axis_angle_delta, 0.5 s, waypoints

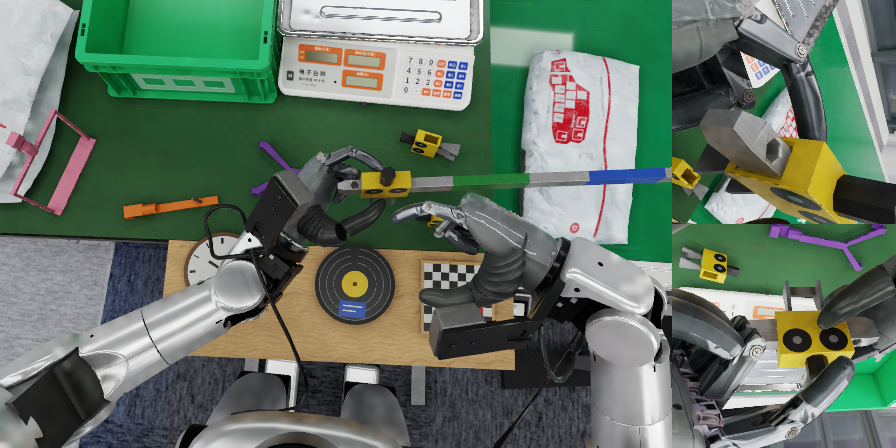R 302 -98 340, -15 70 -70, 88 42 23, 74, tips 78 109 125, 71 169 132, 26 100 80, 22 99 84, 8 124 87. L 387 -57 295, 13 -98 17, -99 -13 0, 33, tips 41 -130 117, 23 -141 147, -11 -109 87, -17 -112 85, -26 -133 88. Camera 209 -22 908, 20 2 -98, 9 -100 0

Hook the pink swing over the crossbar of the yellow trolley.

right position: 0.0 0.0 0.0; gripper: 7.2; thumb: 0.0 0.0 0.0; index: 0.0 0.0 0.0
left position: -0.3 2.6 -0.1; rotation: -0.79 0.23 -0.57 0.1; gripper: 3.7; index: 0.0 0.0 0.0
